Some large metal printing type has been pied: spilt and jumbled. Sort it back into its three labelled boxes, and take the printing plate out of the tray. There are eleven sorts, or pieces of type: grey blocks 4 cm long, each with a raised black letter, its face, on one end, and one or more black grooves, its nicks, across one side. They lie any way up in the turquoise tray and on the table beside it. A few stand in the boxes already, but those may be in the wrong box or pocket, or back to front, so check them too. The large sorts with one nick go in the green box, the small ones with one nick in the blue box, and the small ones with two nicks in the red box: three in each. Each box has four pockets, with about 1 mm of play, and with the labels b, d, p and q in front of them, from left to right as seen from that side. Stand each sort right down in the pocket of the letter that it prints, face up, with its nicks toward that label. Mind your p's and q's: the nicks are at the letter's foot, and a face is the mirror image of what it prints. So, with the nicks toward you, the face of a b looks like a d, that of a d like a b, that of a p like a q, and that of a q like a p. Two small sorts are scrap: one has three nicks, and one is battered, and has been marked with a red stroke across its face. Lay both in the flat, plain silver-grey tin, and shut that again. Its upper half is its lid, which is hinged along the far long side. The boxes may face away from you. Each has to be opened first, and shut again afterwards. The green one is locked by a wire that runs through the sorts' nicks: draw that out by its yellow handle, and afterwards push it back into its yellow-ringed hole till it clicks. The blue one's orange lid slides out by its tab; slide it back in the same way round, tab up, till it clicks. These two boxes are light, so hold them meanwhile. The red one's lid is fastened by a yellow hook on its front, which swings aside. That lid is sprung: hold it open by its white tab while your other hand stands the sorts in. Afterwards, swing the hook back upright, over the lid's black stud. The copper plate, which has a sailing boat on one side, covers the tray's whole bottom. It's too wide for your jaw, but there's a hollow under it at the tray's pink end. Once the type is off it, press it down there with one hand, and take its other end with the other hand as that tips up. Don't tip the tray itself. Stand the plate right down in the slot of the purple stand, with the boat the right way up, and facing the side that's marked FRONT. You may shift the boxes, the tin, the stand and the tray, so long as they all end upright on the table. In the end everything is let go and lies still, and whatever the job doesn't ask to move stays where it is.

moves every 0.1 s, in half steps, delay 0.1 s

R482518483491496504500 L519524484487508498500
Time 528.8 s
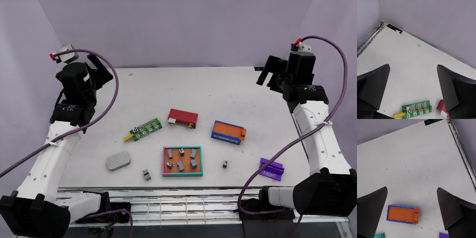C555 R581645394512547587595520476085 L419630392470517594588468534084

R464536464481492508500 L537548468475516497500
R442558444470488512500 L554582445458524494500
R423570428462484514500 L569600427447530492500
R405574413458482512500 L582612411439534492500
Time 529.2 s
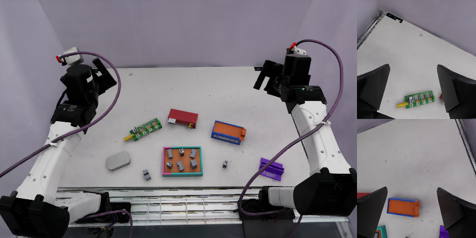C555 R577651391508556583595520477085 L423638388475529593590472533084

R399574402455482511500 L591620403433536493500
R395580398451482508500 L596620398429536493500
R396586398449484502500 L595616394430534495500
R400586397450486495500 L594614396431530499500
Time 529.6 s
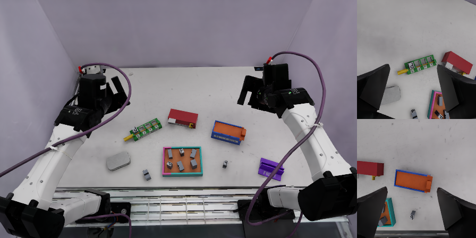C555 R560662378495573569597521486085 L437654376493556582595478522084

R403588399451488491500 L592612398431526503500
R407592400452490483500 L593612402432524507500
R409592402455490478500 L591608405433522511500
R418582412462490475500 L581598415440518514500
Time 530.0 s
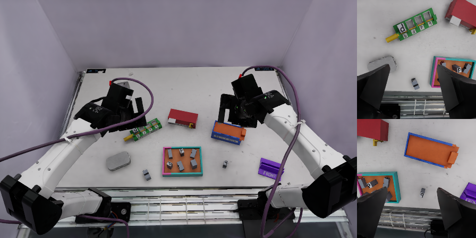C555 R542674364489587549599516495085 L453672362503581559599488511084

R426572423469490476500 L574584422446516517500
R452554444477494478500 L554554445463510511500
R474540460486498480500 L539530462475504507500
R494518481493502487500 L521504482488498502500
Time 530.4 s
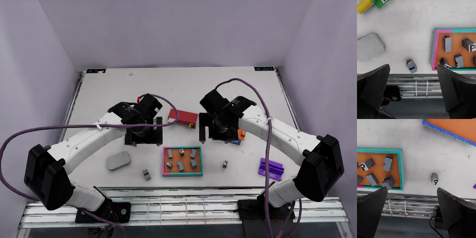C555 R528686352494595532600505503085 L464688350500594534600499501084

R504502491500504490500 L511490492
R509496496500504492500 L507486497
R510496498502504491500 L506486499
R510496498501502494500 L504486499
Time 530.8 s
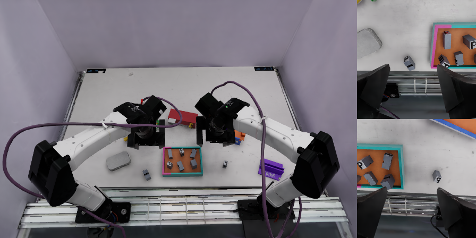C555 R527688350496595530600503503085 L465689349499595531600500502084

R508496498503502493500 L504486499
R508496498501502494500 L504488499
R504496499 L502496498
R502496502
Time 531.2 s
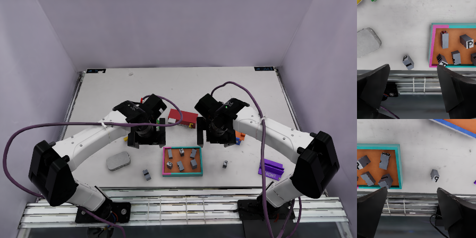C555 R528688350499595530600501502085 L466687349500595531600499503084

R499494504
R497494505
R496496503
R496498503
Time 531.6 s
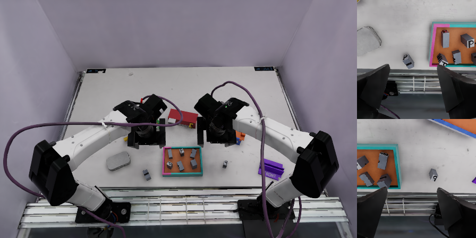C555 R529687350500595530600500501085 L466687349499595530600500503084

hold
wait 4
L496486499500512502500
L491472498499522506500
L465480499495550515500
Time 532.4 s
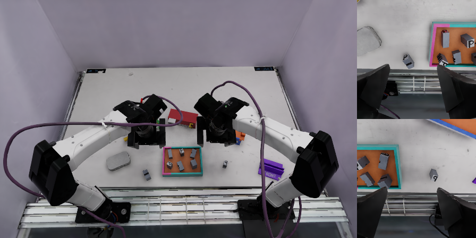C555 R528687350500595531600500501085 L466687349499595530600500502084

L437494500490572522500
L401530495481604530500
L376554492475626538500
L362574480470638534500
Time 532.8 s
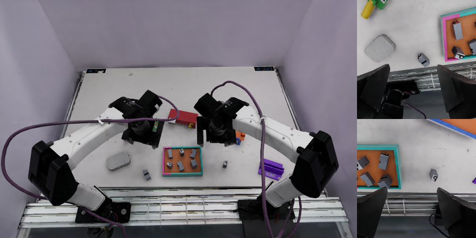C555 R528687350500595531600500501085 L458687349499597525596509472084

L362574484470642526500
L376566490476622513500
L389562493480602504500
L427552494487572498500
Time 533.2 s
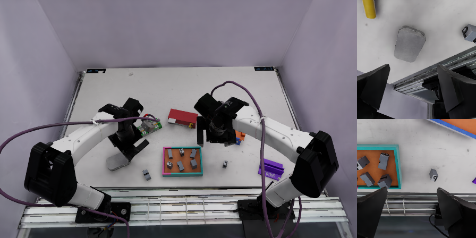C555 R528687350500595531600500501085 L437699346494599509567510426084

L464546493491550498500
L491528498497534496500
L502516498499522496500
L502510498499512496500
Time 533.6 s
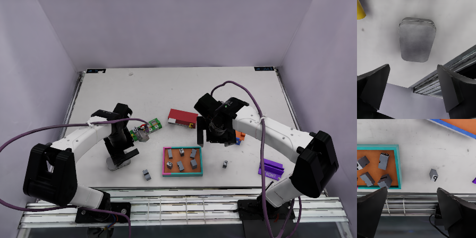C555 R528687350500595531600500501085 L429704345495600505549506413084

L503508493499508496500
L502508489497506496500
L500508488497506496500
L500506488497504496500
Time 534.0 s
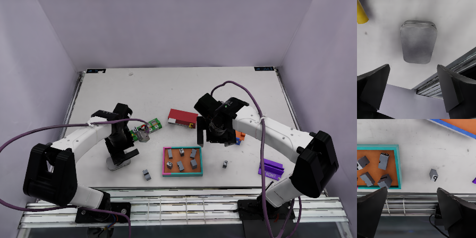C555 R528687350500595531600500501085 L429705346496600505546506412084

L501502494
hold
L502496502
hold
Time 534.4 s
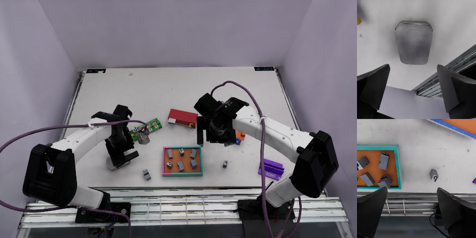C555 R528687350500595531600500501085 L430706345498600504545505411084

hold
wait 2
L501510506502500500500
L505520513504502499500
L504534511
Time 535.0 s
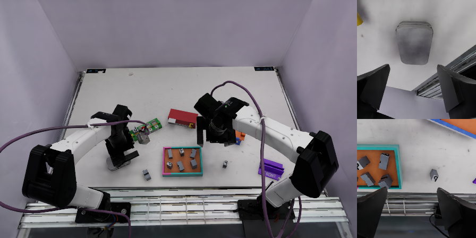C555 R528687350500595531600500501085 L430706345498600505544505411084

L505544507
L500546502496502503500
L499546496494502503500
L500532500
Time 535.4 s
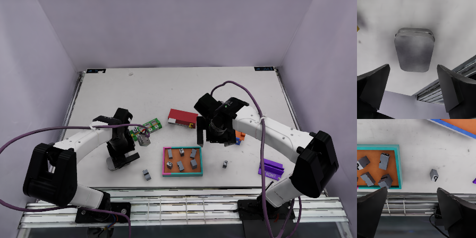C555 R528687350500595531600500501085 L430711345498600506544506411084

L500520500
L500510502
L500510502
L500510500
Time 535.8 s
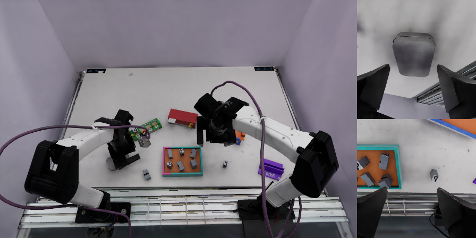C555 R528687350500595531600500501085 L430713345498600506544506411084

L500508498
L500508498496502503473
L500504498498502502473
L498502500498500502479
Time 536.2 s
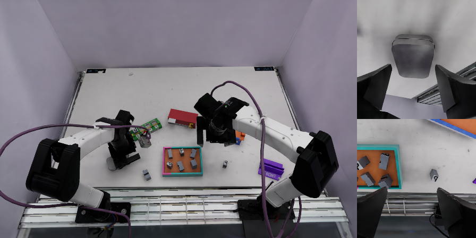C555 R528687350500595531600500501085 L430714345498600505544505410070

L498500500498500502494
L498500500498500502494
L498500500498500500495
hold
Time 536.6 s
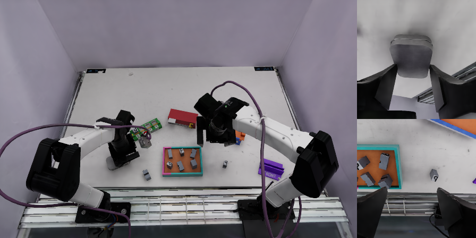C555 R528687350500595531600500501085 L430714345497600505543506410058

hold
L499502496498490500500
L500500492498482500500
L511494496500456498500
L522488500500432498500
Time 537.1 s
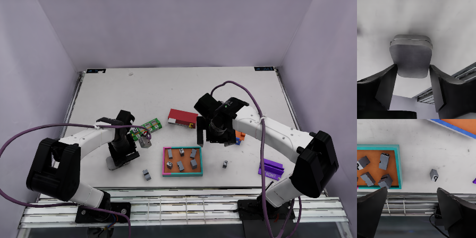C555 R528687350500595531600500501085 L430714345497600505545506411058

L540484506500400498500
L554482508498380498500
L564478514500364498500
L567476518502354500500
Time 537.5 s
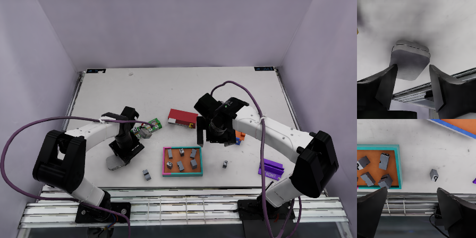C555 R528687350500595531600500501085 L435714346496600502576505435058

L570476523501364496500
L574476526500376492500
L555474520500406478500
L535472512499430465500
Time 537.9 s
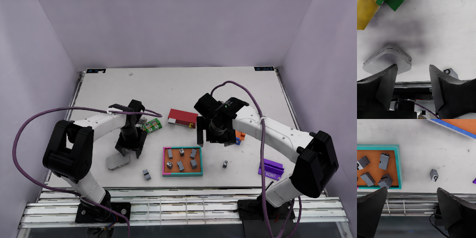C555 R528687350500595531600500501085 L445712350496600500599504487058

L521470504502458457500
L514466508505474452500
L513464504508488449500
L513464506512496445500
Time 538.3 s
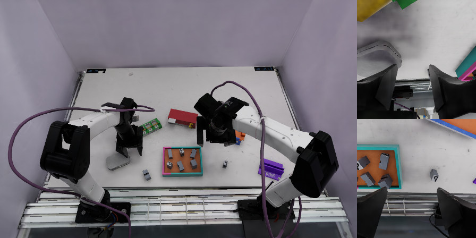C555 R528687350500595531600500501085 L446711350512599498599488509058

L509468504514500444500
L507468503516502444500
L509472504516504444500
L509474504516506444500
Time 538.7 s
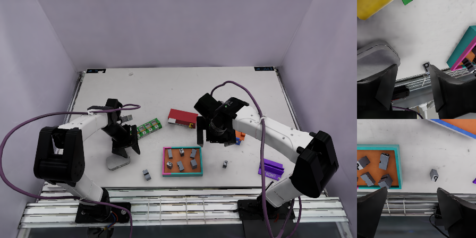C555 R528687350500595531600500501085 L445709350534594501593466513058

L507472505517506444500
L507470505520506445500
L507474503517506444500
L506478501516506444500
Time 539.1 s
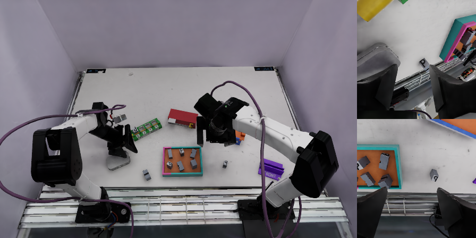C555 R528687350500595531600500501085 L444707350555584506583445512058

L506482499513506442500
L505484493513504442500
L503480495515504442500
L503476495515504442500
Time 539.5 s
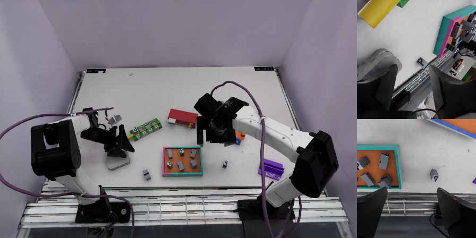C555 R528687350500595531600500501085 L442708351572569509568428508057

L503484493512504445500
L498490492510502449500
L492498500510502459500
L486506503508500468500
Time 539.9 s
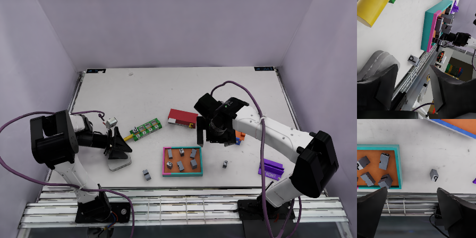C555 R528687350500595531600500501085 L442707350588546511545411509056

L488508502509502484500
L490508502511504494500
L492510502515506503500
L490510502513506506500
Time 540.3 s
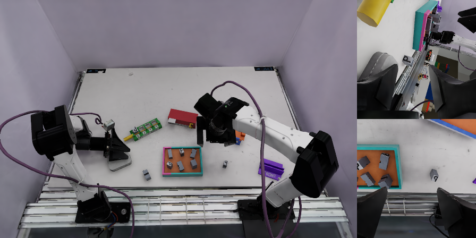C555 R528687350500595531600500501085 L442706350593534513533406511056

L491510504511506506500
L491510504509504506500
L491510504507504507500
L491510504507504507500
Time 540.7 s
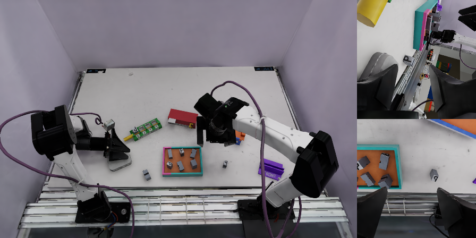C555 R528687350500595531600500501085 L442706350593533512533406509056

L491510504507504507500
L492494502507504507500
L492480502505504507500
L493472497503504506500
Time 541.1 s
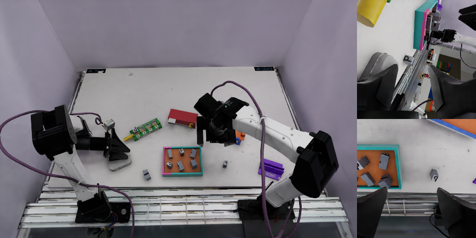C555 R528687350500595531600500501085 L442706350593534512533406508056

L495464493499504506500
L495460483501514514500
L493456475500524522500
L484460479510546541508
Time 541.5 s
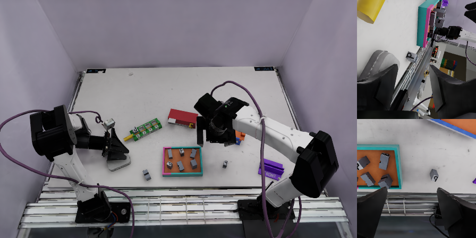C555 R528687350500595531600500501085 L440706349592539508539408504057

L476466482517562556508
L471472485526578570513
L468478484530584580508
L465480478533584585513
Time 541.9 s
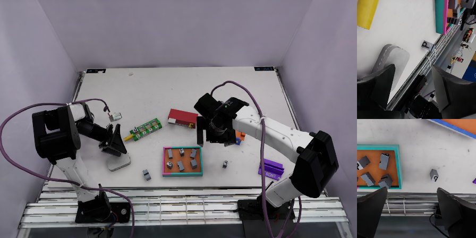C555 R528687350500595531600500501085 L436705350575565488561425476069

L463482479538582588508
L463480487550574588506
L463478499562570588500
L477484488561560574500
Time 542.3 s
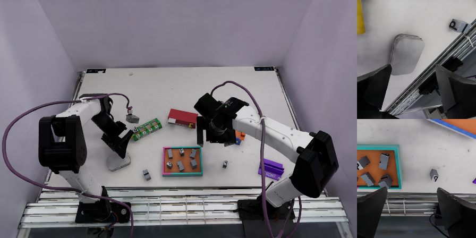C555 R528687350500595531600500501085 L433704349533592481564463433079

L488490482559554562500
L490508480539534541500
L488524480521518526500
L486520491511502512500
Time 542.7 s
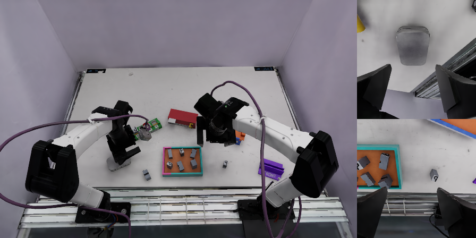C555 R528687350500595531600500501085 L433704345502600501544500410079

L491512494505496507500
L497502494504496501500
L502500491
L502500487500494498500
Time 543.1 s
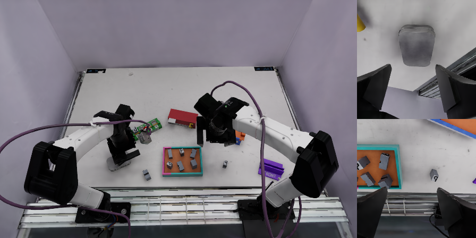C555 R528687350500595531600500501085 L431706346497600505543506410079

L503500483497494496500
L503500483497494496500
L503498485
L502496491
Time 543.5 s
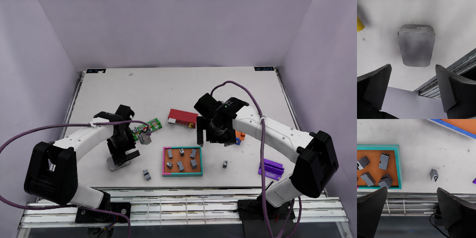C555 R528687350500595531600500501085 L431707346497600505543506410079

L503496495
L503500495
L503500495
L503500495
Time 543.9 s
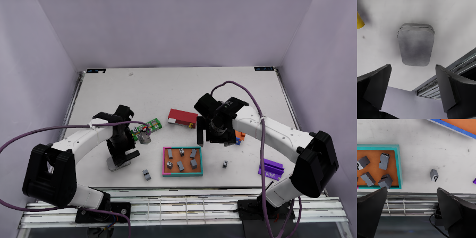C555 R528687350500595531600500501085 L431706345497600506545507411079

L504500497
hold
hold
hold
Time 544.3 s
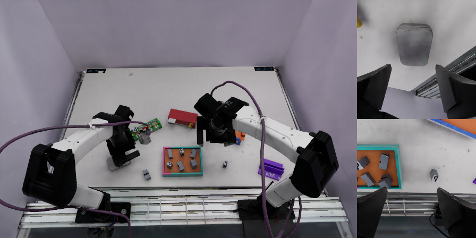C555 R528687350500595531600500501085 L431706345498600505545505411079

hold
L502512508502502500500
L500522512504504499500
L500524512
L500532508
L500532508
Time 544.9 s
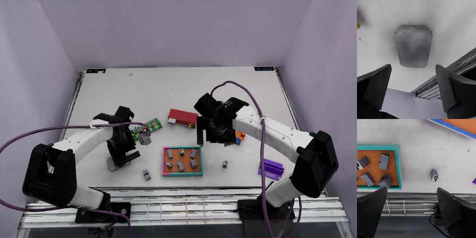C555 R528687350500595531600500501085 L431708344498600505545506411079

L497532507
L497528507
L497526507
L497526505500504502500
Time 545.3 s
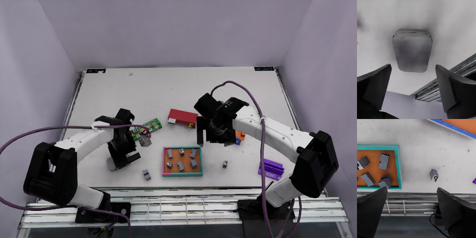C555 R528687350500595531600500501085 L431710344498600506545506411079

L496528501498504502500
L496526501
L496520503
L497514507
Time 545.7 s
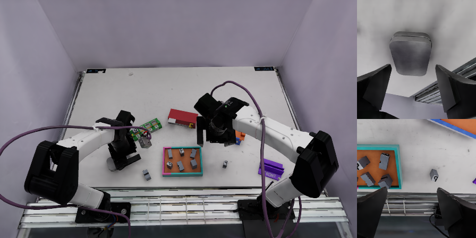C555 R528687350500595531600500501085 L431713344498600505545505411079

L497510507
L497510505
L497510505
L496506503
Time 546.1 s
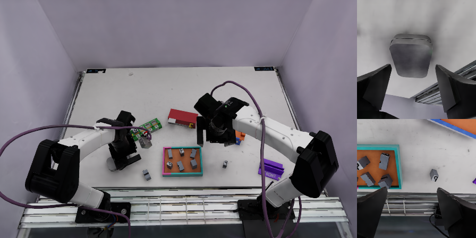C555 R528687350500595531600500501085 L431714344498600505545505411079

L496502503500502502478
L496500501500500502478
L498500500500500502483
L498500498498498502494
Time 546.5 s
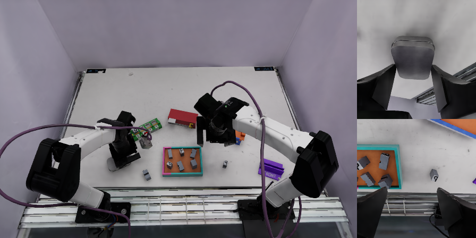C555 R528687350500595531600500501085 L431715345498600505543506410063

L498500498498498502494
L498500498498498500494
L498500498498498500504
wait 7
L513492502500466500500
L525486503502432500500
L542484508500396498500
L556480514502376498500
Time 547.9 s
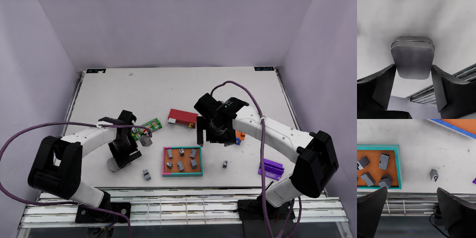C555 R528687350500595531600500501085 L432715345496600504556505417063

L563478522504362497500
L566476526504356499500
L571476529503366495500
L573478531502380491500
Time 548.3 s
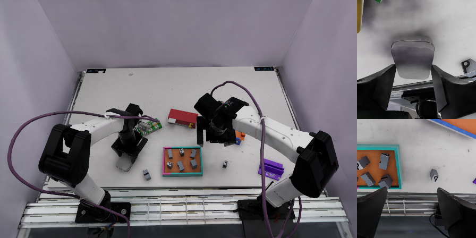C555 R528687350500595531600500501085 L440713348495600501592505462063

L555476522502410477500
L535472513502434467500
L522470508501460455500
L516466509506476450500
